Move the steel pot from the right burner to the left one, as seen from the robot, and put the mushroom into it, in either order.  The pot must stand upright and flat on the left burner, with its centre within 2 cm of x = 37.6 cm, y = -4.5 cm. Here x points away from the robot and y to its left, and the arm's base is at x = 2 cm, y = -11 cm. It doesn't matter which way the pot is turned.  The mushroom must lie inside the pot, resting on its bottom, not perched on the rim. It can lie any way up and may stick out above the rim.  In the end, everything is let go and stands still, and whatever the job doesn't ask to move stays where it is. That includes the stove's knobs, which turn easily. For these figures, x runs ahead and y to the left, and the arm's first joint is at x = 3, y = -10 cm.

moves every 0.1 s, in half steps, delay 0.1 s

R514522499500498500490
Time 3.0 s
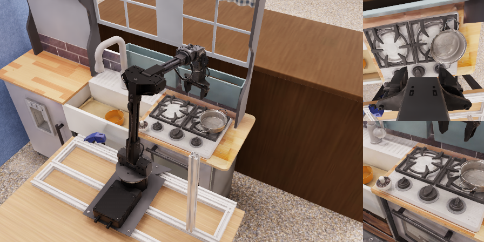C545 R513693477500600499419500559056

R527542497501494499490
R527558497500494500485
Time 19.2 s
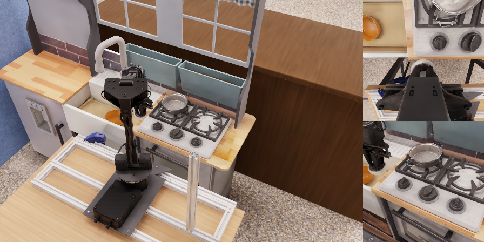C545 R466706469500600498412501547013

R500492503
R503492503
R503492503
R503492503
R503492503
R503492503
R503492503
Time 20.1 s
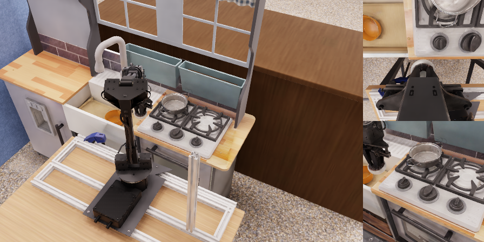C545 R466706469500600499412501547013

hold
hold
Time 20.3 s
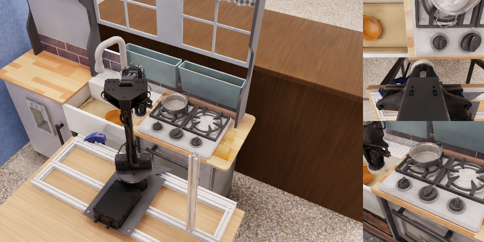C545 R466706469500600500412501547013

R518494516
R535492530
R553496540
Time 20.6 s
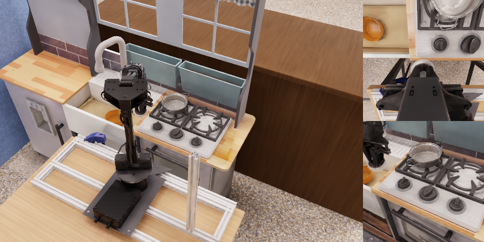C545 R466704471500600502411500545013

R564502543
R558504537496504499490
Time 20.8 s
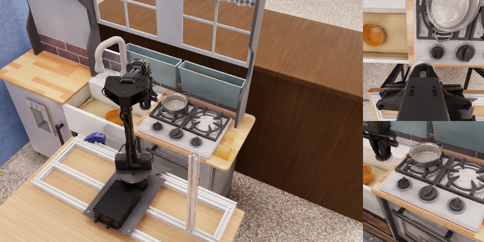C545 R471703475501600502410500544013

R557506536
R560508541
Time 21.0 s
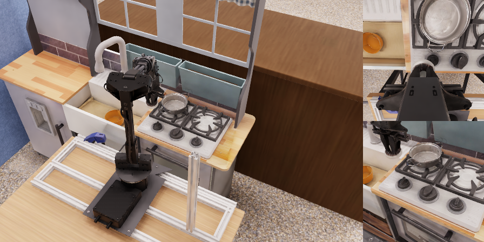C545 R476702479501600502411500545013

R561510540
R562514538
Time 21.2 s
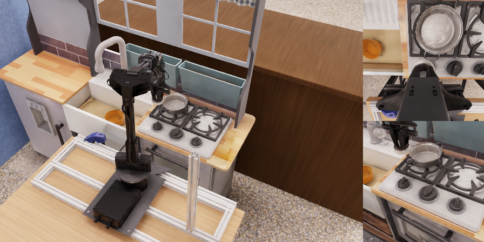C545 R481702484501600502411500545013

R563518541
R560520539
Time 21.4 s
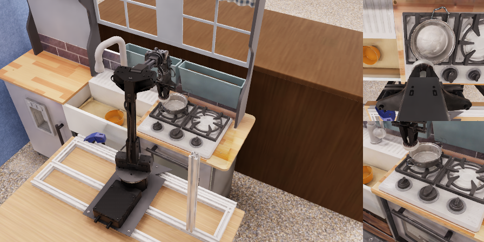C545 R487702488501600502411500545013

R546546526
R535568518
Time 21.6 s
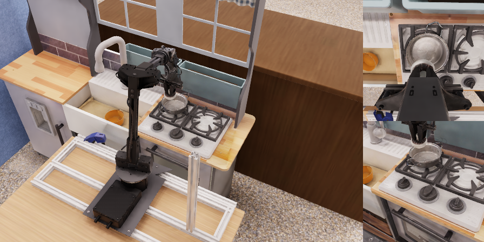C545 R492704492501600501411501545013

R520558508
R511546502
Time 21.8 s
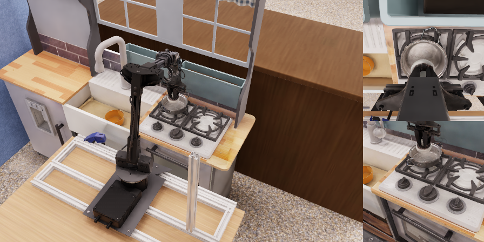C545 R494710493501600499411501546013

R506542500
R504536498
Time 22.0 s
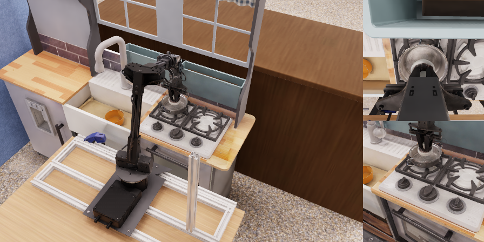C545 R495712494502600501411501546013

R501530493
R503520494497500503522
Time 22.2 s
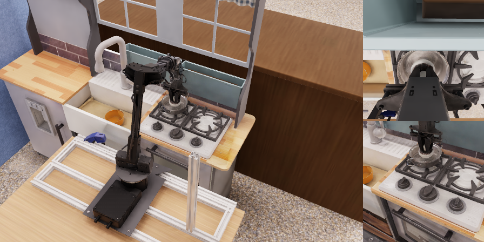C545 R495714495502600501411501546013

R503512494497500503522
R503512494497500500518
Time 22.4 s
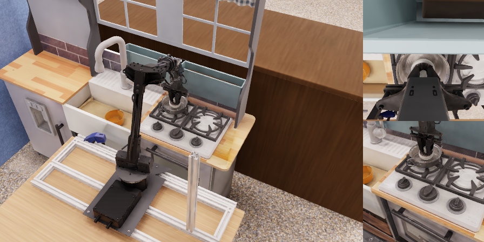C545 R495715494502600501411501545023

R500512494
R501510496
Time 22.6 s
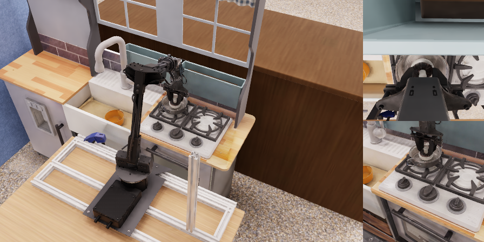C545 R495715494502600501411501545033

R500510494
R500512494
R501490493
R500468492
R494444486499500501514
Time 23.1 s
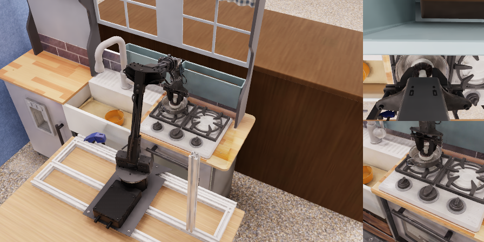C545 R495715494501600500411501545033

R492424482500502500514
R491424483503500500517
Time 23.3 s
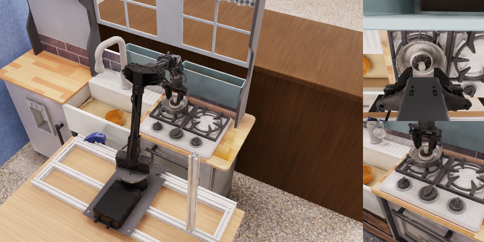C545 R495710492500600497411502546042

R491436483504500498510
R495464490501500499506
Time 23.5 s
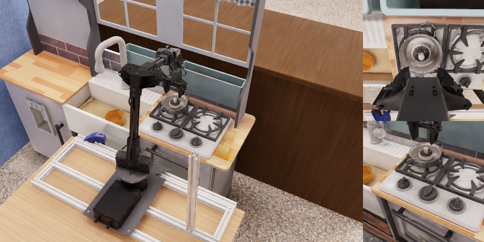C545 R494702490500600498411501546052

R500486497
hold
